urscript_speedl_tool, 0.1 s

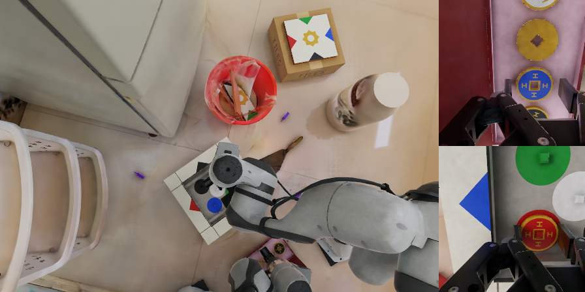R 57 1011 26, 0 100 -1, -82 0 -58, 44. L 240 1072 -285, 0 100 -1, -59 1 81, 56. Camera 1100, 5 99 12, 100 -5 0

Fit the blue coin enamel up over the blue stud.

speedl(in_tool([0.000, 0.000, 0.000, 0.00, 0.00, 0.00]), a=5) # right
rq_move(243) # right
speedl(in_tool([0.002, -0.005, 0.024, 0.00, 0.00, 0.00]), a=5) # left
rq_move(98) # left
